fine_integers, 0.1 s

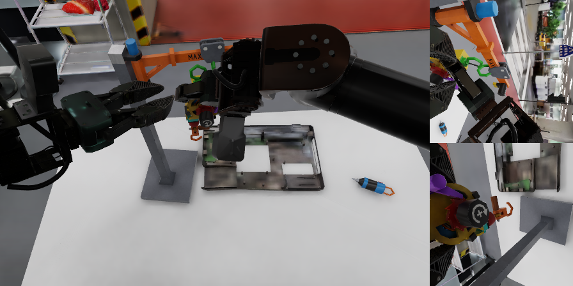R 601 55 344, 52 35 -78, -12 93 34, 80. L 515 112 460, 64 -71 -29, -74 -67 1, 29. Camera 144 -2 845, 56 5 -82, 1 -100 -5
60106,5459,34406,-265,25370,4863,7985,51521,11173,45951,20053,-8841,14772,2906

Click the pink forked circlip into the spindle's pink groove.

60192,5276,34417,-281,25380,4862,3831,51564,11196,45953,20056,-8826,14784,3028
